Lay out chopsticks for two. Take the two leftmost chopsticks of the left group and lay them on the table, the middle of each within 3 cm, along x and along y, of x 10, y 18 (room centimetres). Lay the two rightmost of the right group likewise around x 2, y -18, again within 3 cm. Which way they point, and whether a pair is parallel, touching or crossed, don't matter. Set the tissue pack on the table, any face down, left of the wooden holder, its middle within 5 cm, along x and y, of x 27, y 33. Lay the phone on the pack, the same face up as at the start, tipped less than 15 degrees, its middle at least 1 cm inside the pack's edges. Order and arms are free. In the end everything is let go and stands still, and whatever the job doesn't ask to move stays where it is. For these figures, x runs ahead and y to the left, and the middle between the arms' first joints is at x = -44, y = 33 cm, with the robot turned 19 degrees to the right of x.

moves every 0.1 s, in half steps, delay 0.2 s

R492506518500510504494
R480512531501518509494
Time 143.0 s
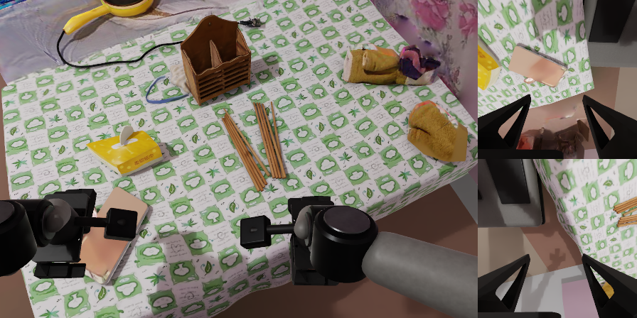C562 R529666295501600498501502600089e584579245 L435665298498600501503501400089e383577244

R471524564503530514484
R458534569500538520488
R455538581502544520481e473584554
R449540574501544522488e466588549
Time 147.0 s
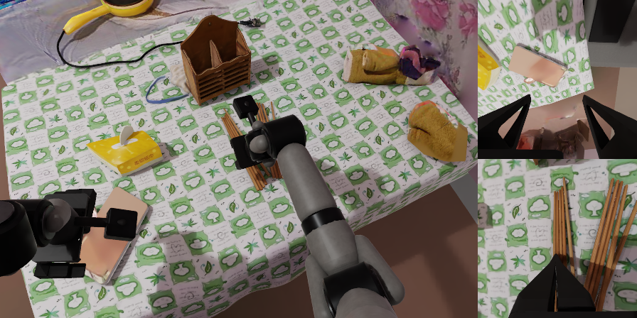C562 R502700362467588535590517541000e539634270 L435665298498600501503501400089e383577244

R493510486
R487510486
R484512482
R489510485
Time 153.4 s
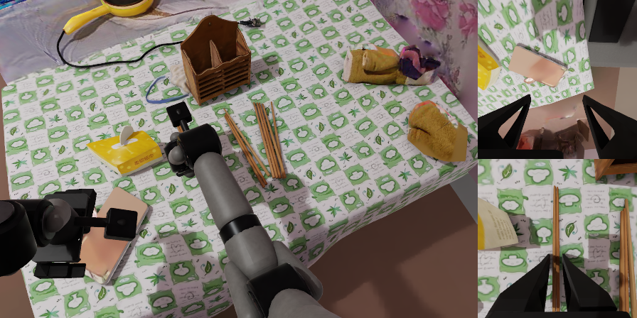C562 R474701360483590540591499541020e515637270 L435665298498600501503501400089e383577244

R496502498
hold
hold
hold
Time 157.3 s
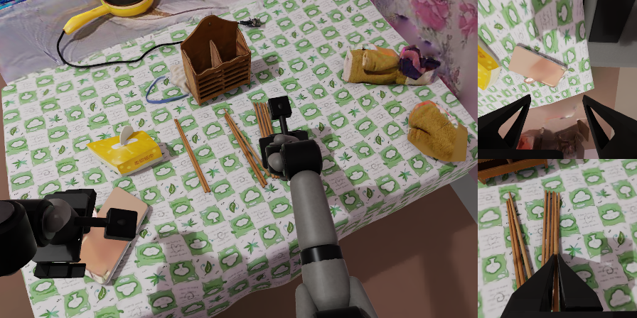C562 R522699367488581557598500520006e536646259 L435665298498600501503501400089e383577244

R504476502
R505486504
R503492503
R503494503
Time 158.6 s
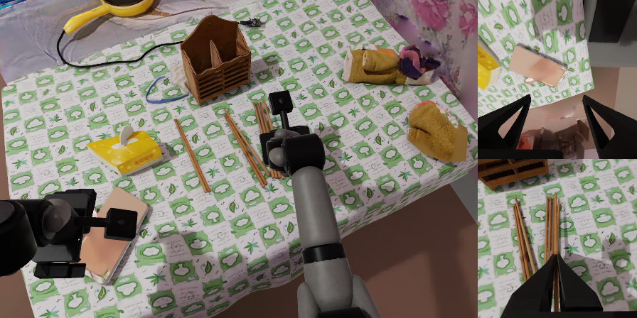C562 R522695366488581557598500520006e537646259 L435665298498600501503501400089e383577244

R606480512503494499495
R620482514503496497495
R615490512501494498495
R611502510500494500495
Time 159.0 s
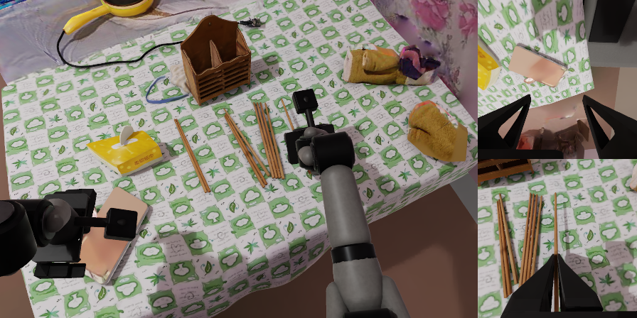C562 R537693367486581557597500524006e546643258 L435665298498600501503501400089e383577244

R615502512501494498495
R597506511503494499495
R579510509
R547522507
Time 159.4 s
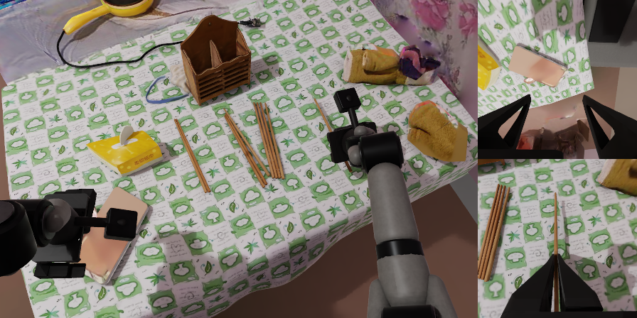C562 R557695368484581556596500528006e556637259 L435665298498600501503501400089e383577244

R522532505
R506524507
R495510507
R495500507501498503514
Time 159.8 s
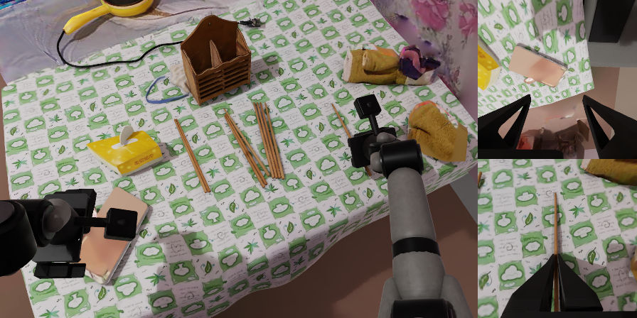C562 R567701368484581556596499528006e558634260 L435665298498600501503501400089e383577244

R496498505499498502513
R498498504499498502511
R494498504
R496498505
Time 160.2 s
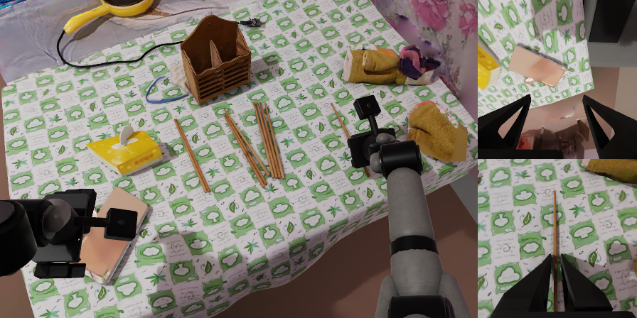C562 R567701369484581556596500528016e557634261 L435665298498600501503501400089e383577244

R497498503
hold
hold
hold
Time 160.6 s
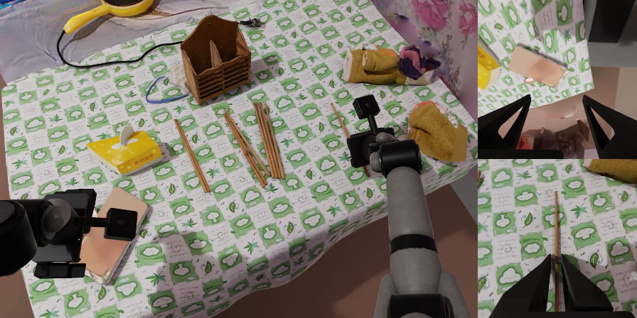C562 R567701369483581555596500529017e557633262 L435665298498600501503501400089e383577244

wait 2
R498482499
R496466500
R473464502501502498500
R455480494500506500500
R418482494500508500500
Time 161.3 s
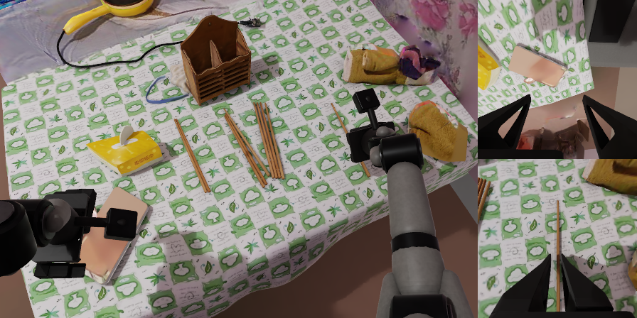C562 R565696370483581556596500529017e557634261 L435665298498600501503501400089e383577244

R388492487497510503500
R368490490497508503500
R363484494498508504500
R375486493499508502500
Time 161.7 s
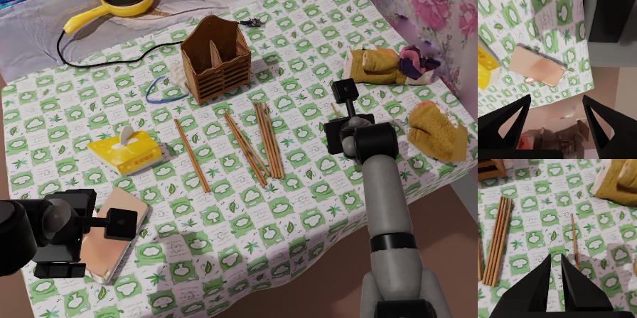C562 R550690371488581558597498523017e552638261 L435665298498600501503501400089e383577244

R384488492497508501500
R415510490497506501500
R442526493497504501500
R476554490
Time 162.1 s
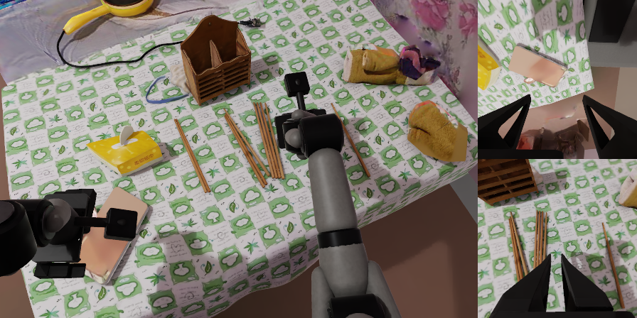C562 R527685371489580559598500519017e539642263 L435665298498600501503501400089e383577244

R494574489
R500572485
R497558486
R495530491
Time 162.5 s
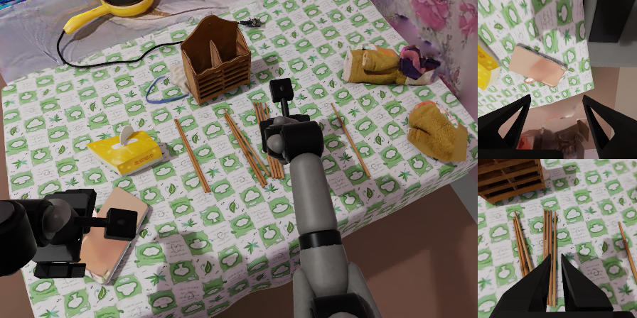C562 R522693371490580559599500517017e534644263 L435665298498600501503501400089e383577244

R495516491
R495510491
R495510491
R497510492
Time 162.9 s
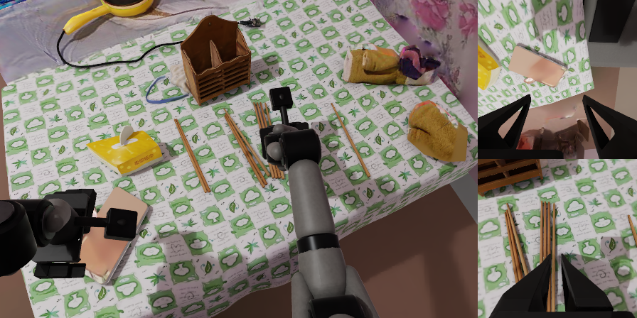C562 R522697371491581558599499517017e534644263 L435665298498600501503501400089e383577244

R498508495
R499504497
hold
hold
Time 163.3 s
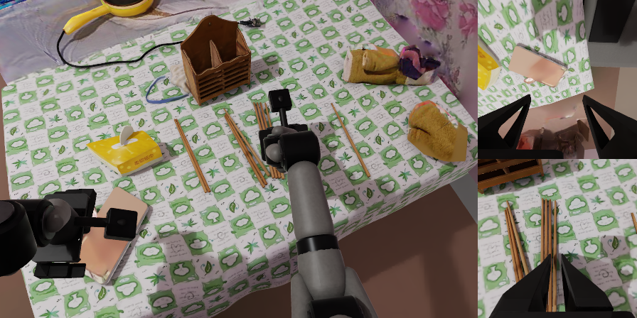C562 R522698370490581558599500517017e534644262 L435665298498600501503501400089e383577244

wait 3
R502506512
R504514526
R507510520
R500500500
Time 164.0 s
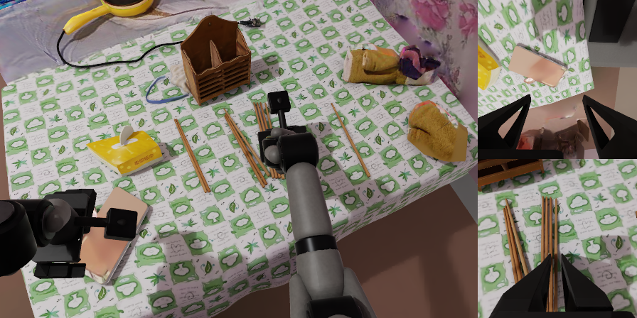C562 R521699371490581558599500517017e533644263 L435665298498600501503501400089e383577244

R500500500500500500500
R501498492
R502500490
R502498494e502504496
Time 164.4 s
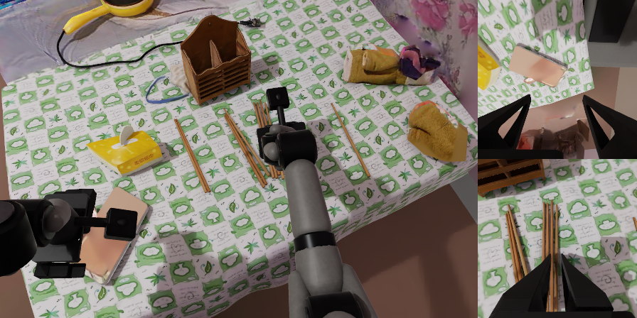C562 R521699372490580559599499517017e533644263 L435665298498600501503501400089e383577244

R505500498
R507500499
R509500499
R513500499
R517500501
R514500502
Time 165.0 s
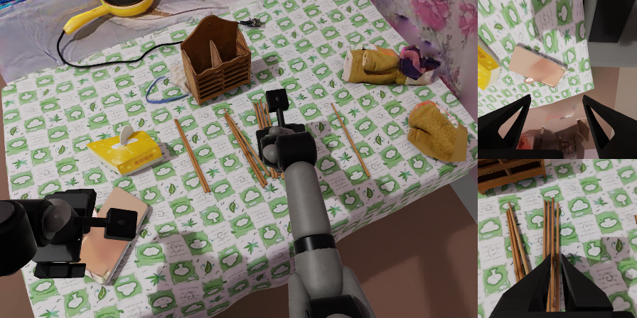C562 R521699371490580559598499517017e533644263 L435665298498600501503501400089e383577244

R510500502
R507498503
R507496505
R507496505
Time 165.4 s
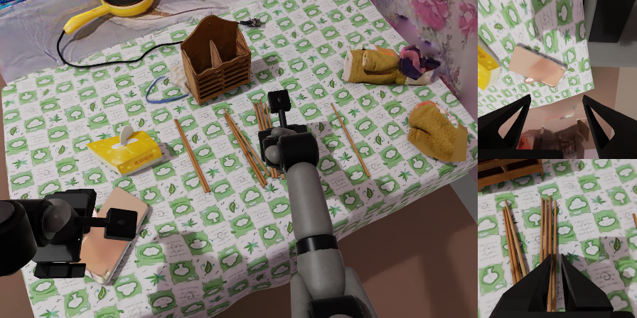C562 R522699371491581559598499517017e534644263 L435665298498600501503501400089e383577244

R505496504
R506498502
R506498502
hold
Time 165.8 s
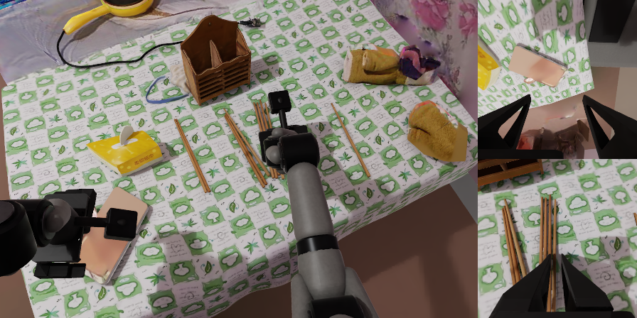C562 R522700371490581558598499518017e534644262 L435665298498600501503501400089e383577244

hold
R501496503
R501496503
hold
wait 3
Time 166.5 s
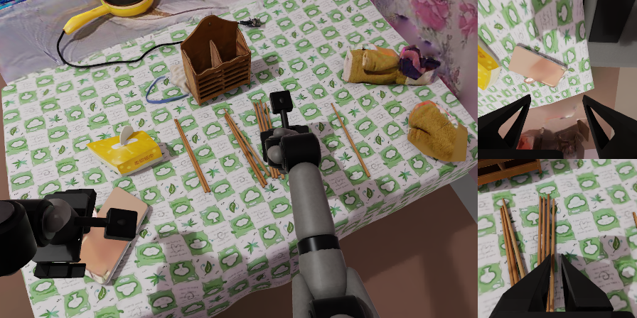C562 R523700371491581558598499517017e534644263 L435665298498600501503501400089e383577244

hold
R499502502
R500506500
R498510499
R498512499
R501510498
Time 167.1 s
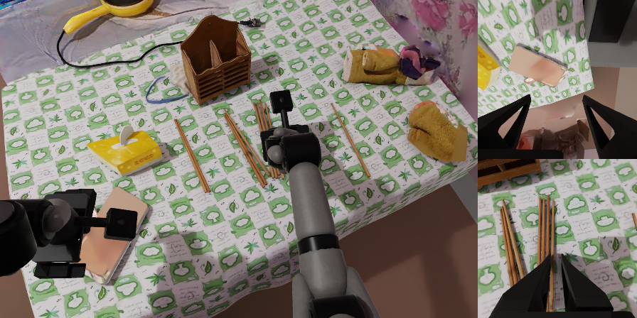C562 R523700371490580559598499517017e534644263 L435665298498600501503501400089e383577244

R502512494
R504514495
R504514495
R502514494497500501483
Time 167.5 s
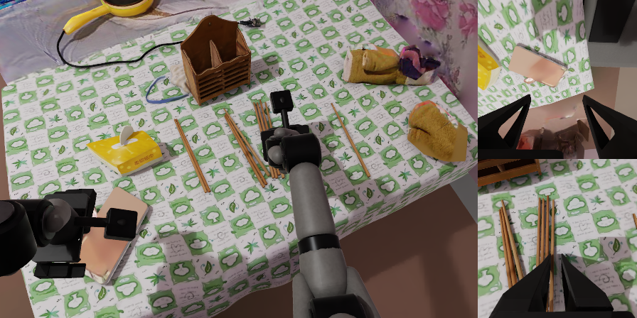C562 R523700372490580559598499517017e534644263 L435665298498600501503501400089e383577244

R501514492496500498483
R502514490496502498494
R501514492
R499498491
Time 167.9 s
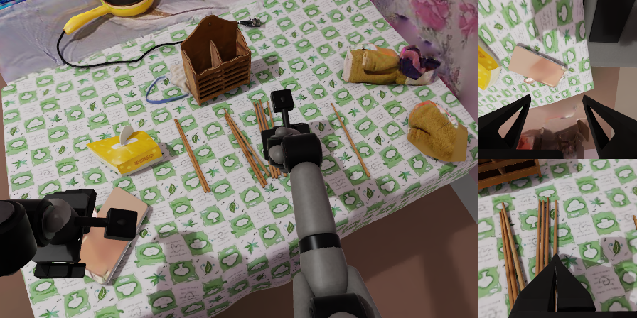C562 R523700372489579560598500518000e534644263 L435665298498600501503501400089e383577244

R503480493
R502468496
R500464500
R498480499
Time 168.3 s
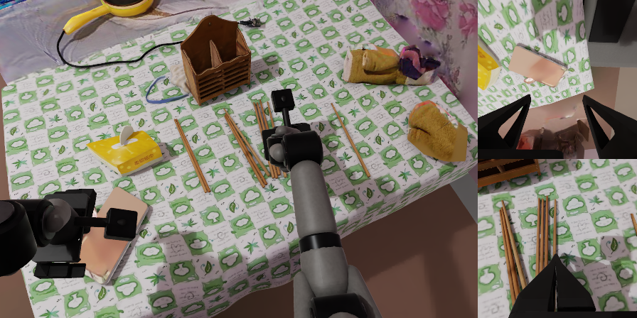C562 R524698371490581558598500517000e534644263 L435665298498600501503501400089e383577244

R500490500
hold
hold
hold
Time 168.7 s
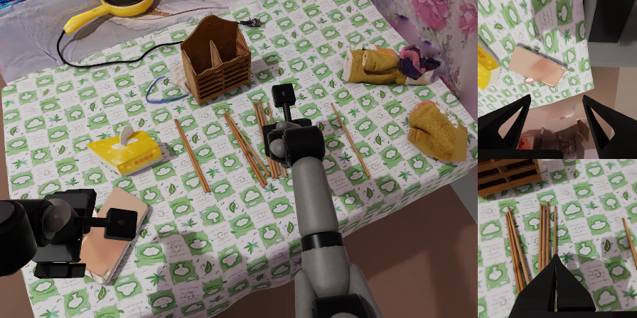C562 R524695372490581559599499517000e535644263 L435665298498600501503501400089e383577244

hold
R498504499500500500518
R498514499500500500518
R498520499500500500515
R496524498
R496524498
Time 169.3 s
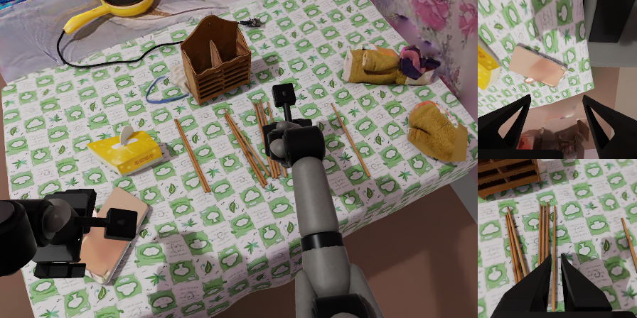C562 R524695372490580559599499517016e535644263 L435665298498600501503501400089e383577244

R496522498
R496518498
R496518498
R494514500
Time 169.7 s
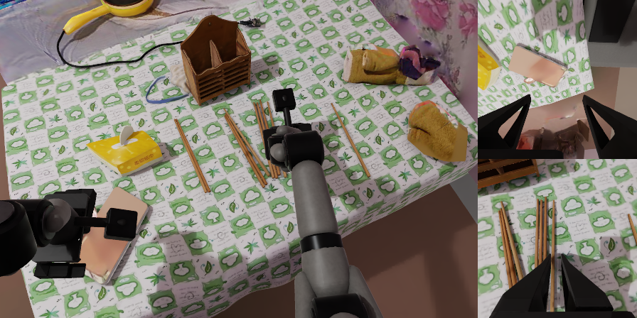C562 R524699372491580559599499517017e535644263 L435665298498600501503501400089e383577244

R494512498
R494510498500498500483
R497508497500498500483
R498510495497500501494
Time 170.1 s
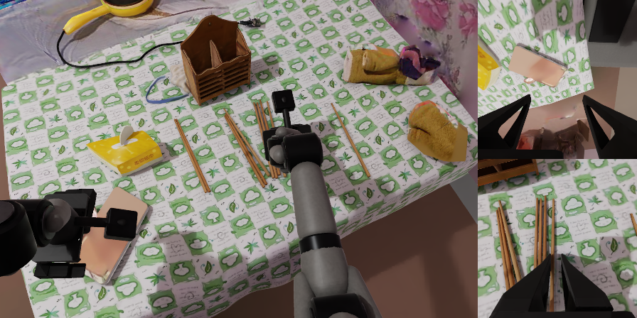C562 R524700372491580559599499517011e534644263 L435665298498600501503501400089e383577244

R497508497
R495494496
R497480497
R497470497
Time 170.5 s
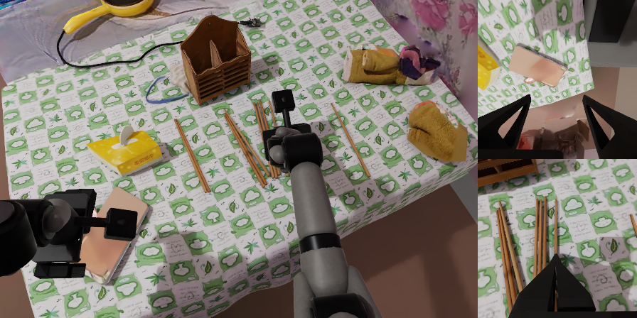C562 R524700372491580559599499517000e534644263 L435665298498600501503501400089e383577244

R497462501
R500476500
R502490501
hold
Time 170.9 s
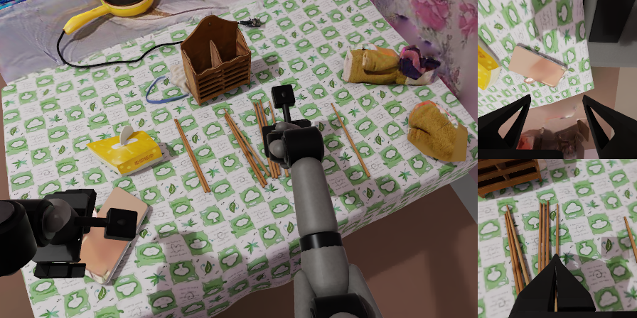C562 R523695372490581559599499517000e535644263 L435665298498600501503501400089e383577244

hold
R503506499500500500518
R504514500500500500518
R504518502500500500515
R503522499
